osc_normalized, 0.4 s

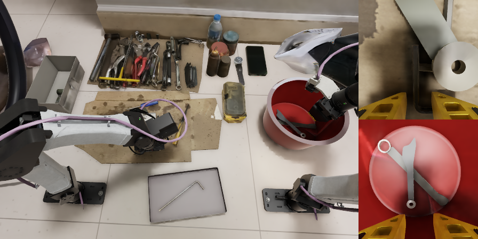R 258 -420 139, 20 15 -97, 64 -76 2, 27. L 180 121 16, 28 3 -96, 13 -99 0, 23. Camera -83 -6 722, 46 4 -89, 4 -100 -2

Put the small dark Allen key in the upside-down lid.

[0.000, 0.004, 0.111, 0.000, 0.001, 0.000, 0.42, 0.002, 0.001, 0.001, 0.000, 0.006, -0.020, 1.00]
